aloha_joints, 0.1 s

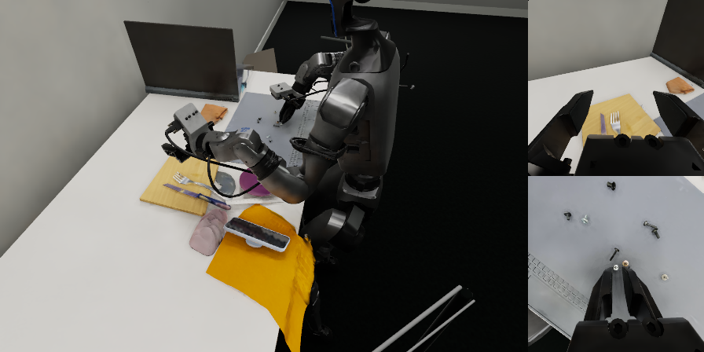R joints -12 -51 15 -24 22 56 33, 228 -165 21, 32 38 -87, 75 -66 -1, 12. L joints -26 29 23 -25 -19 63 -23, 361 199 165, 91 -28 -31, -28 -96 6, 82. Camera -84 724 670, 28 -66 -69, -92 -39 0
[-0.449, 0.510, 0.408, -0.438, -0.329, 1.094, -0.406, 1.00, -0.209, -0.885, 0.261, -0.421, 0.386, 0.976, 0.579, 0.15]

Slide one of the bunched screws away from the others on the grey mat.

[-0.449, 0.510, 0.408, -0.438, -0.329, 1.094, -0.406, 1.00, -0.221, -0.875, 0.307, -0.379, 0.358, 0.936, 0.583, 0.15]
